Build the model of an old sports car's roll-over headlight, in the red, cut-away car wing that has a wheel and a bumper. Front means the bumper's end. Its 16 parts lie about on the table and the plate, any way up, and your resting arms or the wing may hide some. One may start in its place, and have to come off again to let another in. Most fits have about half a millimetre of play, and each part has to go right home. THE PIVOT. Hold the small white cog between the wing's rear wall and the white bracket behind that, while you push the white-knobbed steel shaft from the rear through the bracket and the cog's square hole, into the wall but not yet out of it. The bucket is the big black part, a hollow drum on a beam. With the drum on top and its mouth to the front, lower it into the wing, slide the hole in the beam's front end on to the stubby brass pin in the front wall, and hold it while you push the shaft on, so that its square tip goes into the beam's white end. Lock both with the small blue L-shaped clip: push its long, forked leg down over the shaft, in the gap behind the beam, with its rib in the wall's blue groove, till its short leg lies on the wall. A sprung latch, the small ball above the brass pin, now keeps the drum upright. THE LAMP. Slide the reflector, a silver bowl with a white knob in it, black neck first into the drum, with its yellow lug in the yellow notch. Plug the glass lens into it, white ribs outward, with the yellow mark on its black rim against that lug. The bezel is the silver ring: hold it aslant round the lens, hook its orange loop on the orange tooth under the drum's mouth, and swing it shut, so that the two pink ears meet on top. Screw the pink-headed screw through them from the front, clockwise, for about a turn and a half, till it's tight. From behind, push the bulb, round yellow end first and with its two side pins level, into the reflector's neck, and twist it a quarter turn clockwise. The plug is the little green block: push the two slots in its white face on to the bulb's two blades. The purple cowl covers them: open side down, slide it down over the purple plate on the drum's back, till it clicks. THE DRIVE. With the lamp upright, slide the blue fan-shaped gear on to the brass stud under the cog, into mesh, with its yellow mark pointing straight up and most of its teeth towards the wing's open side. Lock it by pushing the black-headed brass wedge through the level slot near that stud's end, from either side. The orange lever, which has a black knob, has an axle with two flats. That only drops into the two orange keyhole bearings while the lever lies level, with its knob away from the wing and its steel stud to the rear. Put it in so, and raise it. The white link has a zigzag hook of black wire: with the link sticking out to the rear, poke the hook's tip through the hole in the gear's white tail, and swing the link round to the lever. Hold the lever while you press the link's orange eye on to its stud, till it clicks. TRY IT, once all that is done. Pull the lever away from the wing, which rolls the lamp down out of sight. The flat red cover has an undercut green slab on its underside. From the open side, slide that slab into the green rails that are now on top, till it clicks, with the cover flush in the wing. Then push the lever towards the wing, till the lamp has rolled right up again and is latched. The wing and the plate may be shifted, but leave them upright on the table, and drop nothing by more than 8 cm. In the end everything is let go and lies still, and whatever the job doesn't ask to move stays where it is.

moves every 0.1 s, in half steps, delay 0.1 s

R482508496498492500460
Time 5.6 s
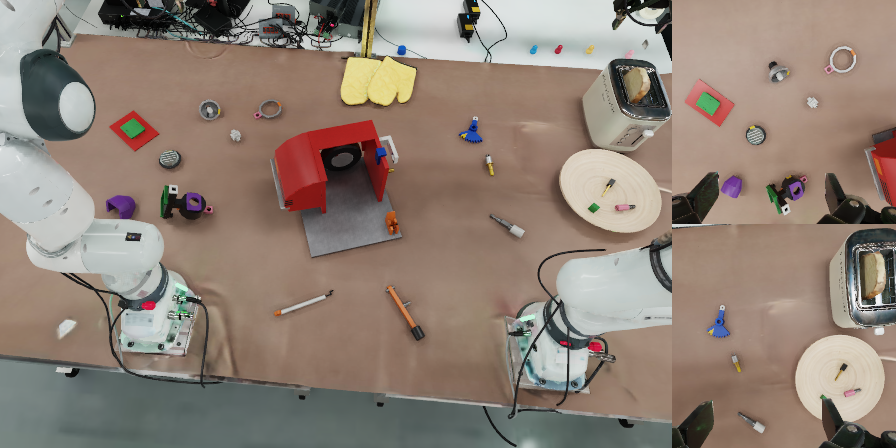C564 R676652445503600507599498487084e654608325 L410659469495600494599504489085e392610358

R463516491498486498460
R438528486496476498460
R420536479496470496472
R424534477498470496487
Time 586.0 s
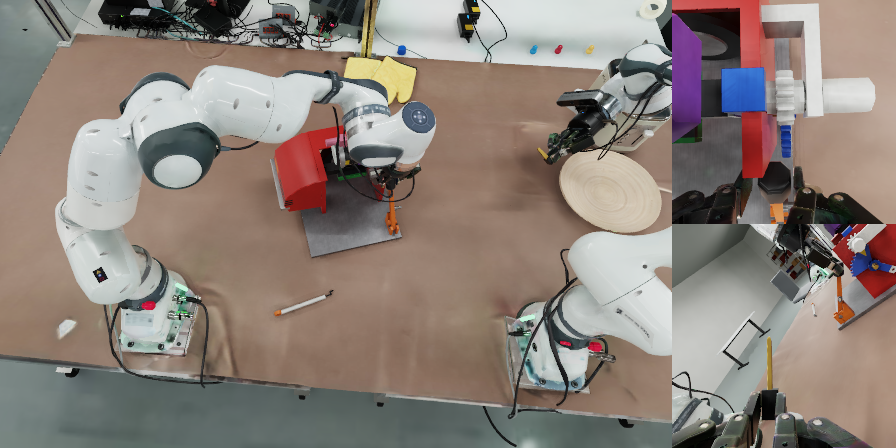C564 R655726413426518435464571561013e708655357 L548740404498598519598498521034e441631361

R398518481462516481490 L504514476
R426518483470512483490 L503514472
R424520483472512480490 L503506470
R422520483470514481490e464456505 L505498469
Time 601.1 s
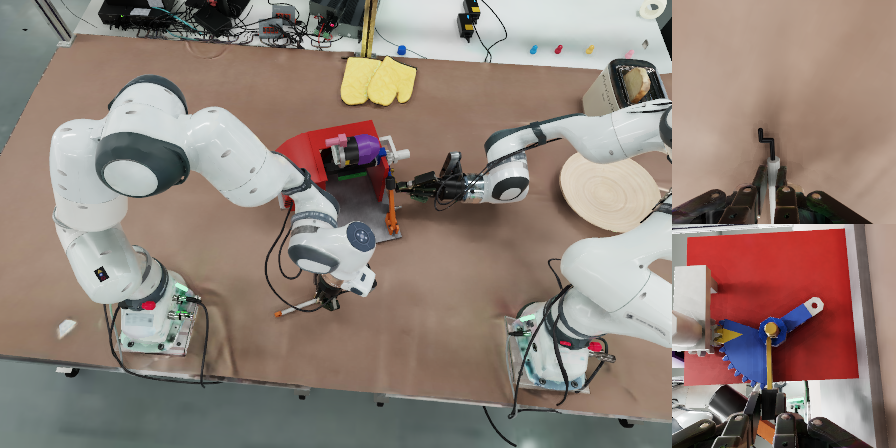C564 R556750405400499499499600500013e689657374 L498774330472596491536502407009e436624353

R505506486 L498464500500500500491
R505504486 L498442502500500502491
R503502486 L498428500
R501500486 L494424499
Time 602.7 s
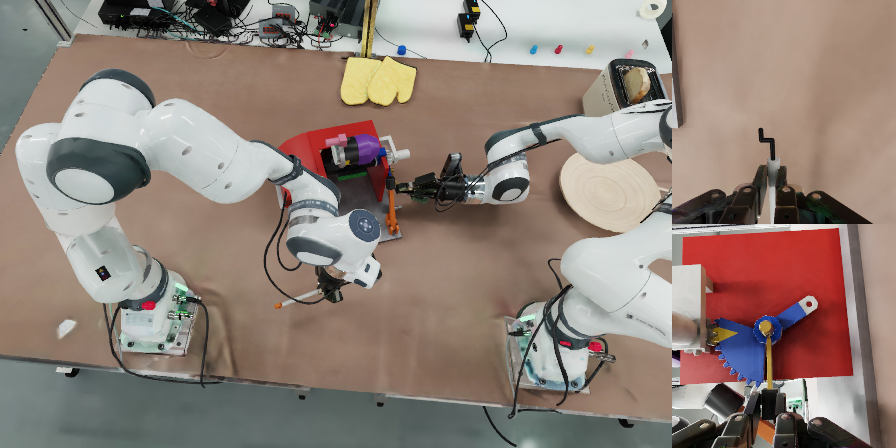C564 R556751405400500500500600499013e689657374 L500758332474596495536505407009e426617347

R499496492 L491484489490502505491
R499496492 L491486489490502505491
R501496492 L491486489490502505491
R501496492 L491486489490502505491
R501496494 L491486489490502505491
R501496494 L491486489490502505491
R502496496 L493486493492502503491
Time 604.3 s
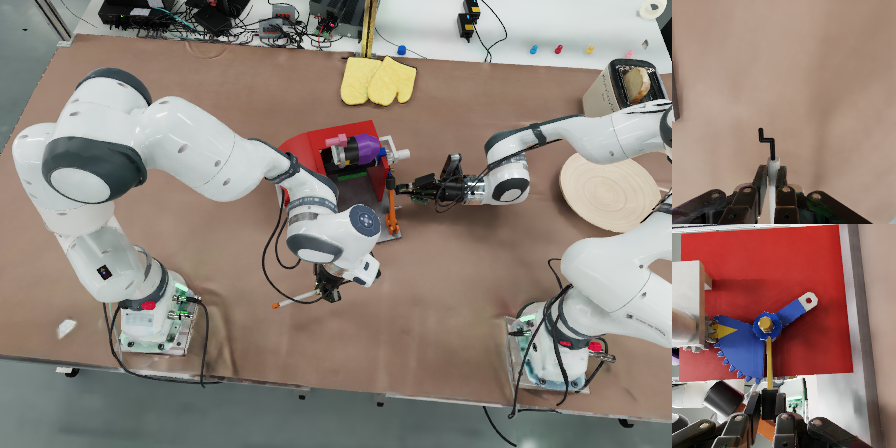C564 R556751404400500499500600499013e690657374 L499756330472596491535502406009e425616347

hold
hold
hold
hold
hold
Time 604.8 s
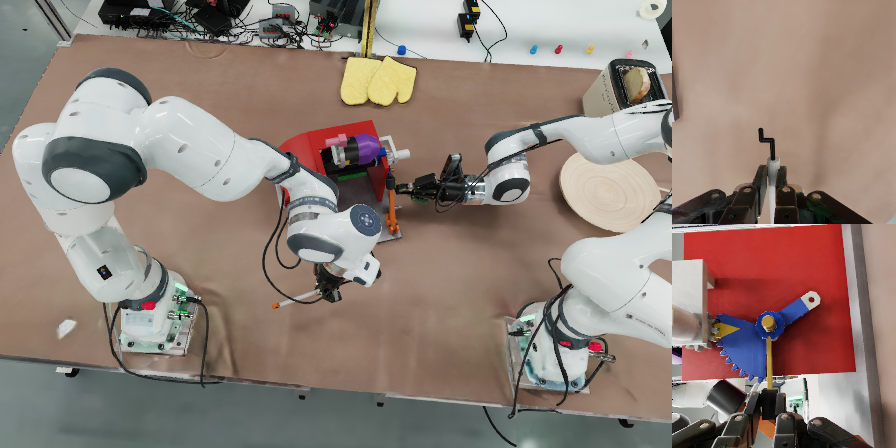C564 R556750404400500499500600499013e690657374 L499756330472596491535502406009e425616347

R500502502
R500502504
R499502508
R497502510
R495502514
R496502518
R494502523
R492502525
R490502523
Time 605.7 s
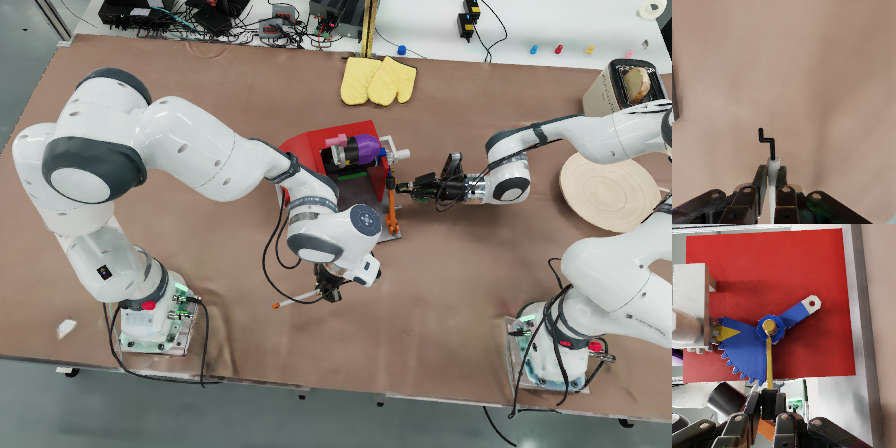C564 R557750405400500500500600500013e690657374 L499756330472596491535502406009e425616347

R490502521
R490502521
R490502521
R490504521
R490502521
R490502521
R490502521
R490502521
R490502521
R490502521
R490502521
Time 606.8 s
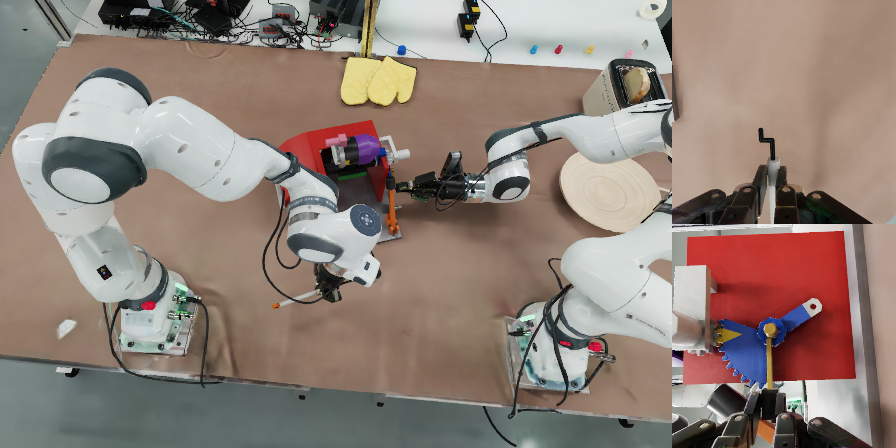C564 R556750405400500499500600501013e690657374 L499756330472596491535502406009e425616347

R492502521
R494502521
R494502521
R497504512
R500504504
R500504502494502501490
R502504500492502501490
R502504498490502499490
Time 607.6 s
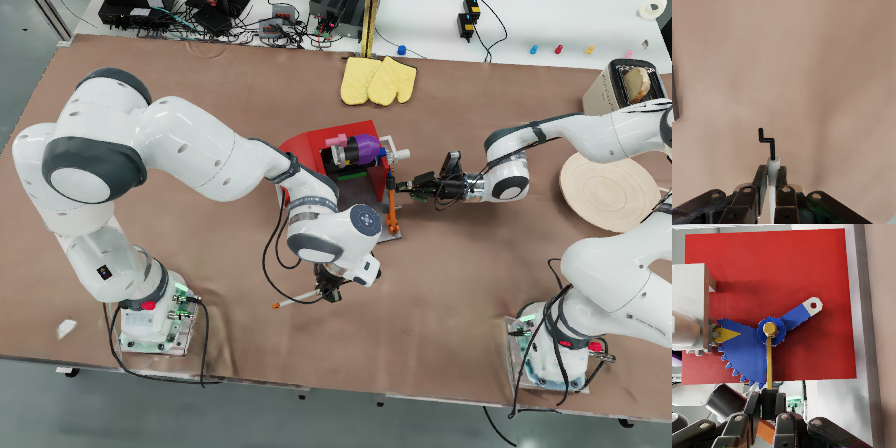C564 R556750405400500498500600501013e689657374 L499756330472596491535502406009e425616347

R502504498490502499490
R502504500490502499490
R500504500492502499490
R498504500
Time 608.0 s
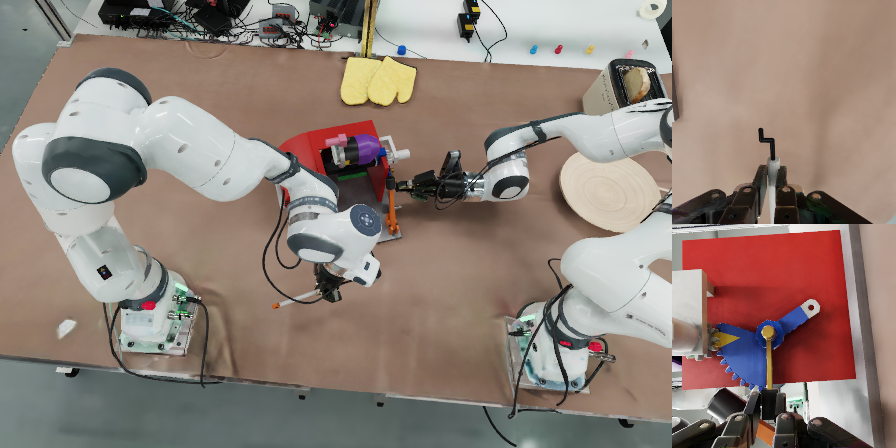C564 R556750406400500499500600498013e689657374 L499756330472596491535502406009e425616347

R498504500498502500490
R496502500500502500490
R496502502502502502490
R496502504504502502490
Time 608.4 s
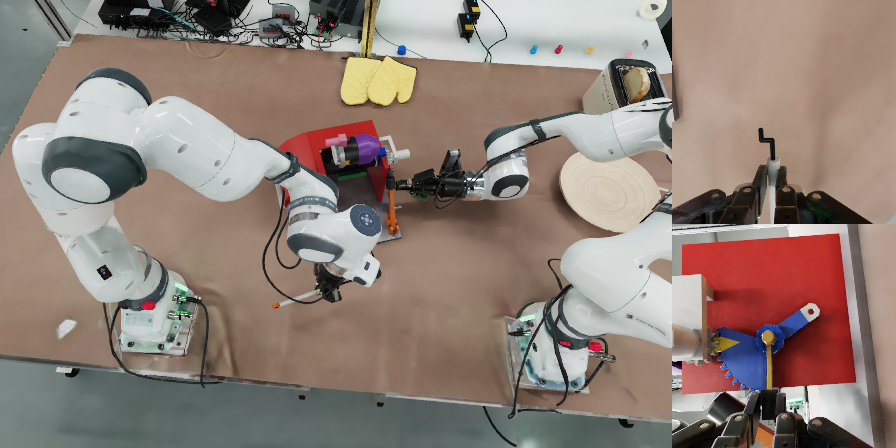C564 R556750407400500499500600498013e689657375 L499756330472596491535502406009e425616347

R496502504
R496502504504502504490
hold
hold
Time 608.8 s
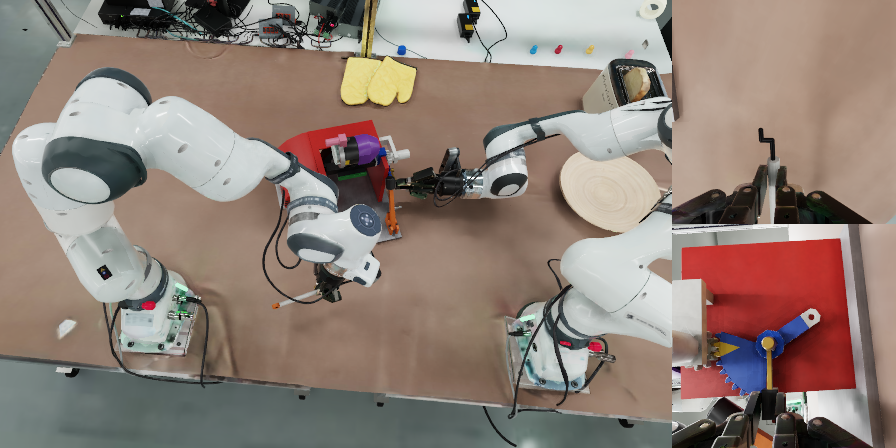C564 R555750408400501499501600499013e688657375 L499756330472596491535502406009e425616347

R500500496
R499500494
R499500494
R499500494
R499500494
R499500494
R499500494
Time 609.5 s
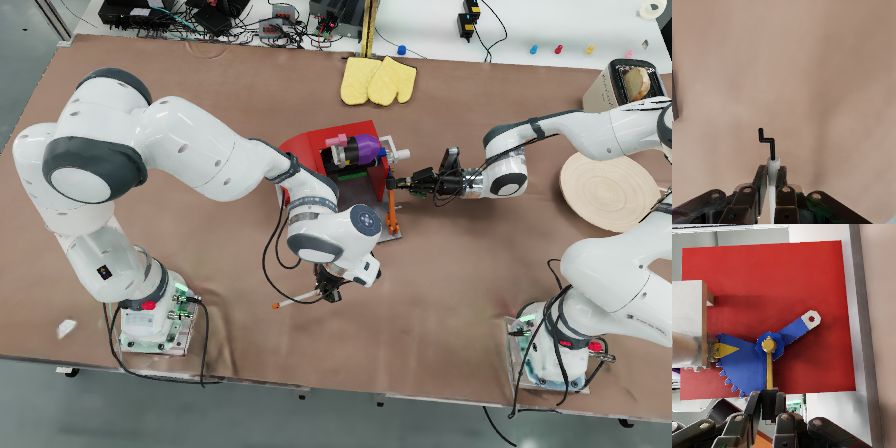C564 R555751408400501499501600500013e688657375 L499756330472595491535502406009e425616347

R499500494
R500500496
hold
hold
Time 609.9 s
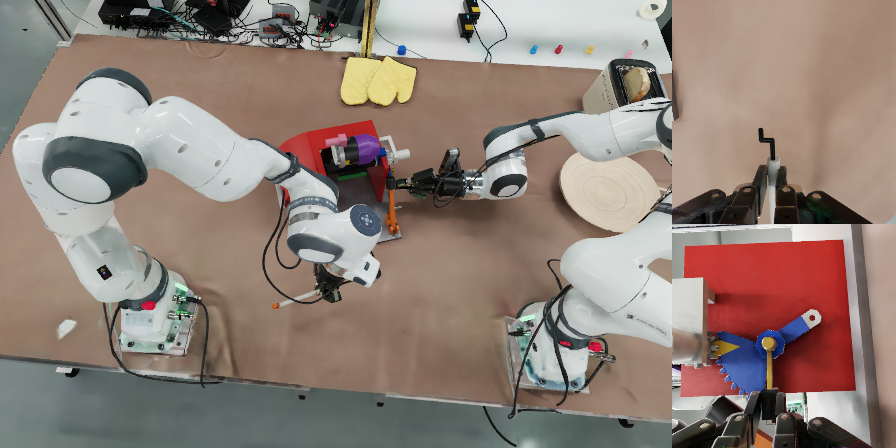C564 R555751408400500499500600501013e688658375 L499756330472595491535502406009e425616347

hold
hold
hold
hold
R498498504
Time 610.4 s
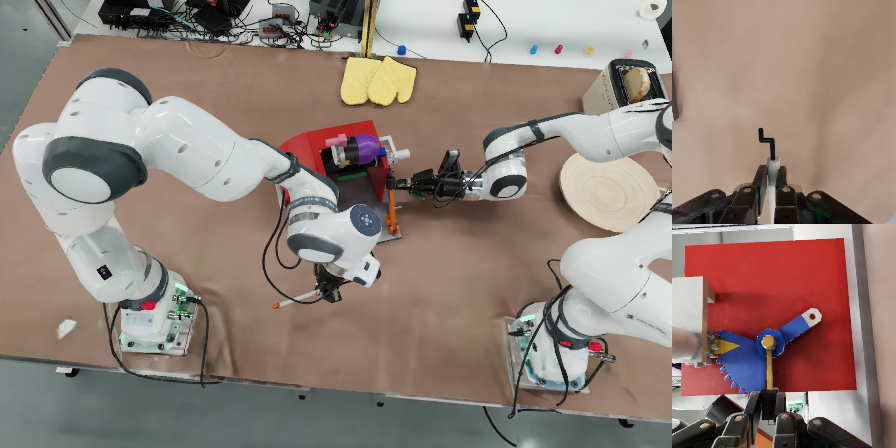C564 R555751408400499499499600500013e689658375 L499756330472595491535502406009e425616347

R497498508502500500490
R495498513
R494498519
R492498523
R490498525
R493498531
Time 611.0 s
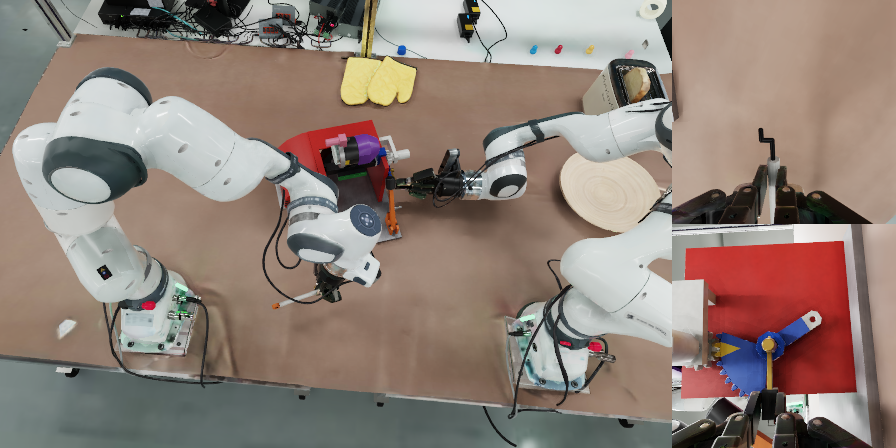C564 R555751409400499500499600501013e688659376 L499756330472595491535502406009e425616347

R493496533500502500490
R495494535
R497494530
R499496532498502502490
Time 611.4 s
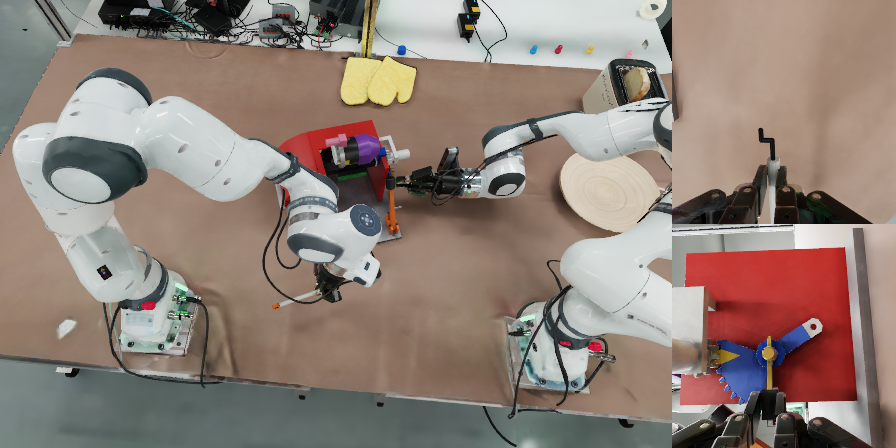C564 R555751410400499500499600501013e688659376 L499756330472595491535502406009e425616347

R501496532
R501494530500504500490
R499492530502502496490
R501492530500502498490
R501494530
R501494530
R501494530
R501494530
R501494530
R501494530
R501494530
R501494530
R501494530
R501494528
R501494528
R501494528
R501494528
R501494528
R499496516 L512486503500492498491
R501496506500502500490 L525472508500484498491
R500498502 L546458518500472496491
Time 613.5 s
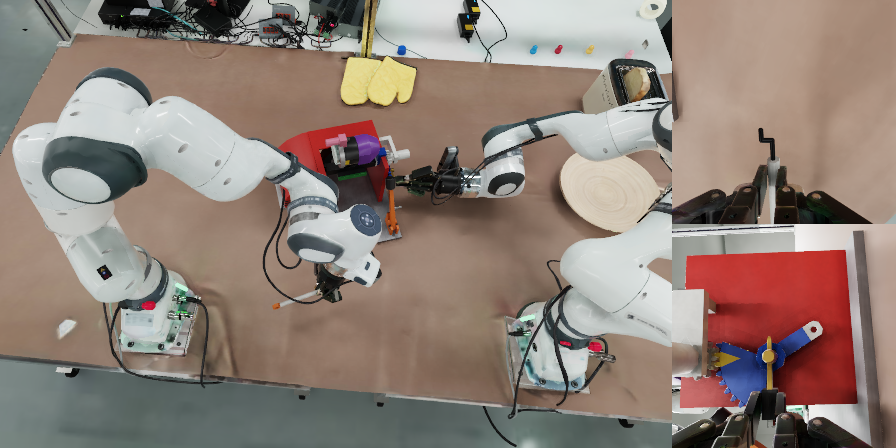C564 R555751411400499500499600501013e688659376 L500756330472596491536501407009e425616347

R500498496500500500490 L559446529502462496491
R500498496500500500526 L566440538500454498491
R500498496500500500526 L568438542500450498491
R500498496500500500526 L551452533500460500491
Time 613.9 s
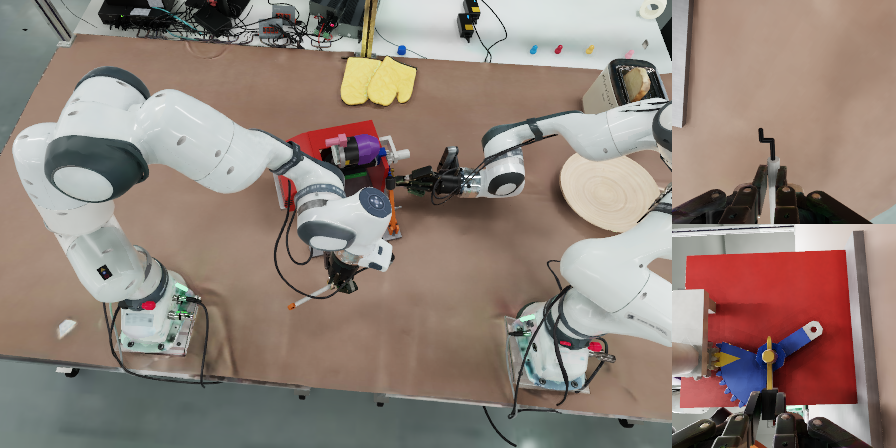C564 R555751411400499500499600502017e688659376 L509749333477596486551499414009e425616347

R499498494500500500517 L551456533498458500491
R499500490498498500506 L553456533498456500491
R501502488 L547464530496462500491
R501502488 L554462537496458500491
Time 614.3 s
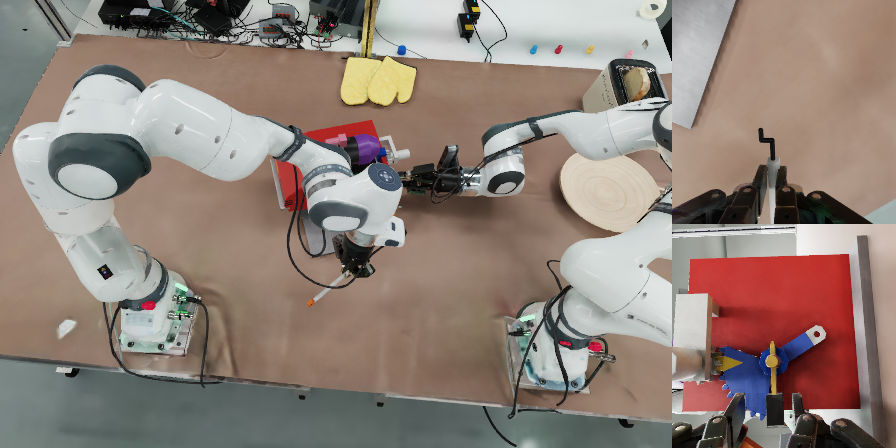C564 R554750412400498501498600502039e688659376 L518742338483597482567498426009e425616349

R501502488 L558460541496456500491
R501502488 L550468536496460500491
R513504489 L552464541494458501491
R525504488 L556462545494456501491
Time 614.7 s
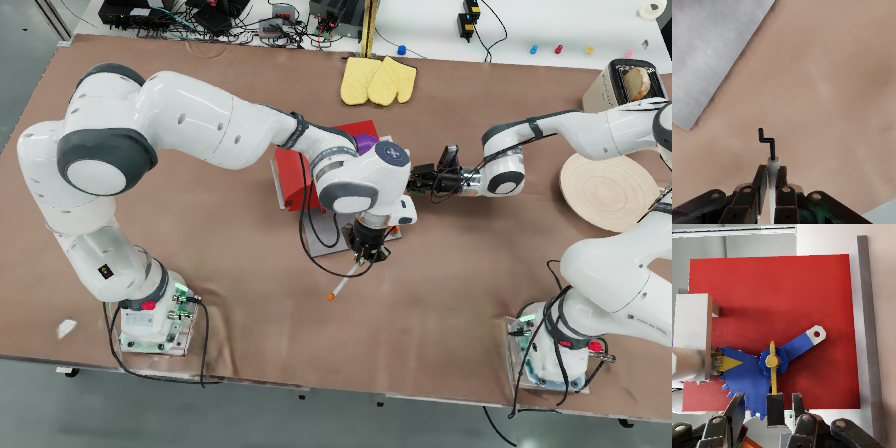C564 R554750412400498501498600502039e688659376 L526737344489597478580496440009e426617351

R527504489 L546468540494462503491
R547496486 L550466546494460503491
R560490480 L555464549492456503491
R558488477 L546470544494462503491
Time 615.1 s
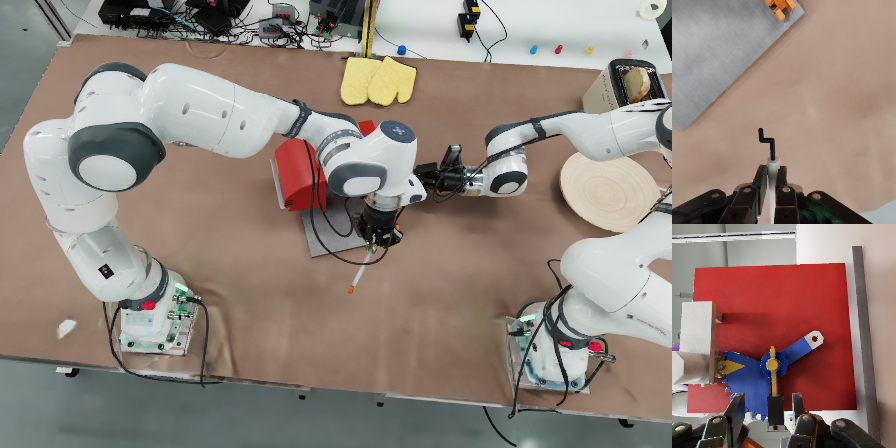C564 R558750413400497503497600502039e690659375 L535731351495596474591494458009e428619353

R560470470495488492494 L551468552494458503491
R557454463493480485494 L553468555492456501491
R544454460492476481494 L544472546492462501491
R546454452491468471500 L547470554492460501491
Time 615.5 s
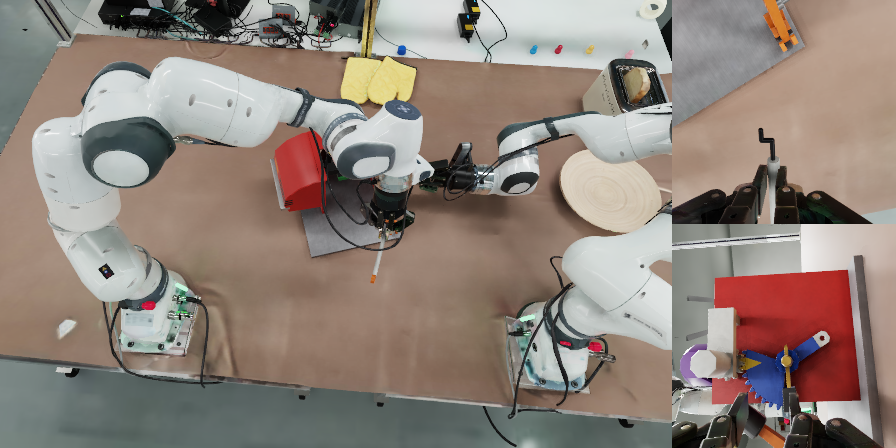C564 R565745414400496501496600499033e693654370 L542727358501596472597492476009e430621356

R547458439491460465500 L548468560492456503491
R541470442493464467500 L541472552492462503491
R559486444496464462500 L544472558490458503491
R577500447498462460500 L548472564490456501491
